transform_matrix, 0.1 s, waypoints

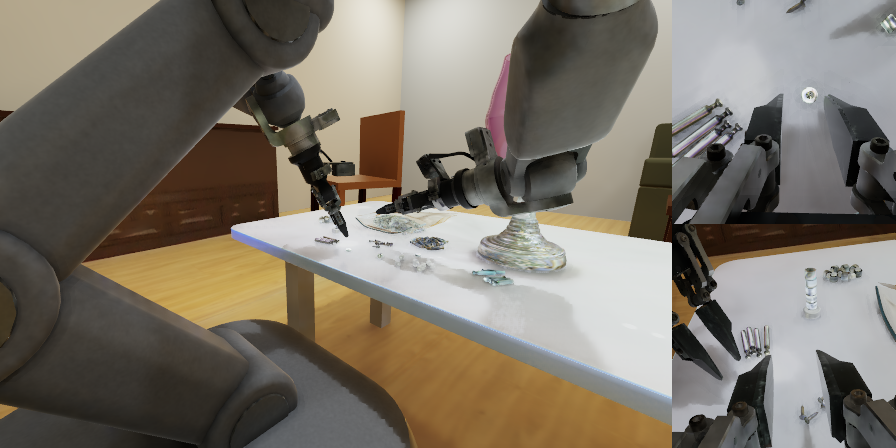R 251 -49 90, 0 94 -34, 100 0 0, 28. L 188 12 44, 38 -22 -90, -52 -85 -1, 25. Camera -287 -452 217, 68 70 -23, 72 -70 0
right matrix: 0.001 1.000 0.004 0.251 0.339 -0.004 0.941 -0.049 0.941 0.000 -0.339 0.090; gripper: 0.028
left matrix: 0.767 -0.519 0.378 0.188 -0.468 -0.855 -0.223 0.012 0.439 -0.006 -0.898 0.044; gripper: 0.025

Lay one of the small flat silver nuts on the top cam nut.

right matrix: 0.005 1.000 0.003 0.250 0.342 -0.005 0.940 -0.049 0.940 -0.004 -0.342 0.089; gripper: 0.029
left matrix: 0.777 -0.509 0.370 0.184 -0.462 -0.860 -0.214 0.007 0.428 -0.005 -0.904 0.040; gripper: 0.024
